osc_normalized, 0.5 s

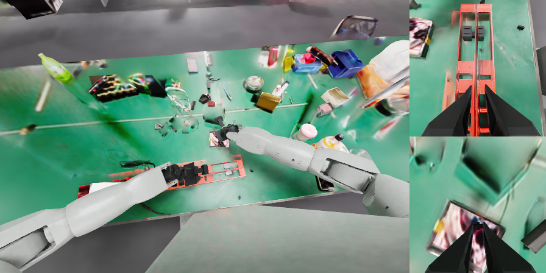R 527 -103 31, 40 13 -91, 33 -94 1, 19. L 294 55 65, 1 -57 -82, -100 -2 0, 25. Base. Head -8 66. Camera 168 50 848, 40 -6 -91, -14 -99 0

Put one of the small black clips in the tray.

[-0.002, 0.015, 0.001, 0.007, 0.002, 0.003, 0.24, 0.000, 0.000, 0.000, 0.000, 0.000, 0.000, 0.41, 0.000, 0.000, 0.000, 0.000, 0.000]
